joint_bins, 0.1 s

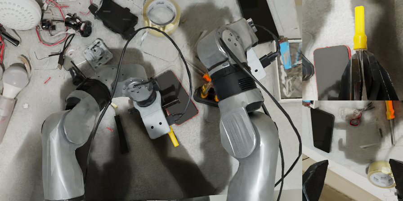R joints -119 -27 121 59 -95 -72 -39, 400 -161 172, 30 -17 -94, -48 82 -30, 74. L joints -101 25 -127 37 -48 -50 -56, 242 -27 49, -40 -41 -82, -40 88 -24, 3. Camera 153 5 832, 18 0 -98, 1 -100 0

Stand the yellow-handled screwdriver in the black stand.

128 128 128 128 128 128 128 229 120 130 127 120 133 132 135 0
